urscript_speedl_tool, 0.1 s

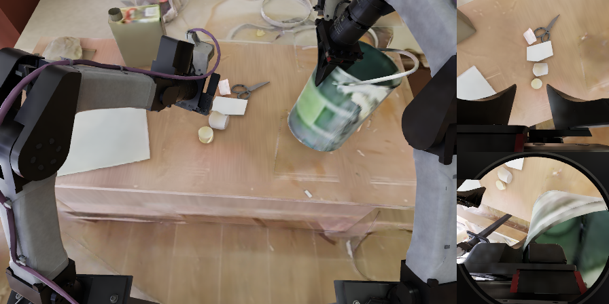R 193 479 455, -31 94 11, 94 29 15, 6. L -86 605 503, 30 70 65, 91 0 -42, 70. Camera 759, -1 87 49, 100 1 0

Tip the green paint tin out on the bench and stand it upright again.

speedl(in_tool([0.003, -0.003, -0.002, 0.02, -0.01, 0.01]), a=5) # right
rq_move(255) # right
speedl(in_tool([0.000, 0.000, 0.000, 0.00, 0.00, 0.00]), a=5) # left
rq_move(49) # left
